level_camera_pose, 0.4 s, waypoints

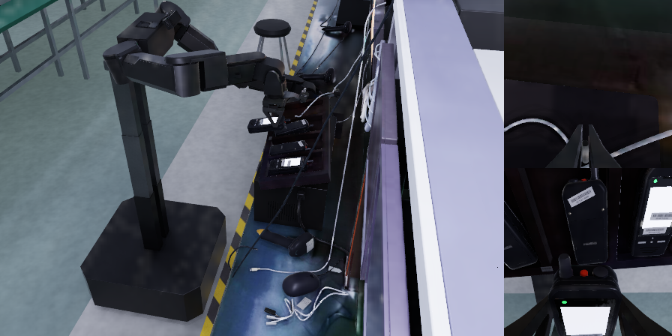R 81 788 1290, 8 100 -2, -22 0 -98, 54. L 363 1088 1800, 65 75 -7, -10 -1 -100, 5. Base. Camera 1143, 0 61 79, 100 0 0
R520697573508600498478500402054 L591772700565575493490499400005 B500500500

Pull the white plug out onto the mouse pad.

R520696573508600498479500402013 L593774699563578493489500401000
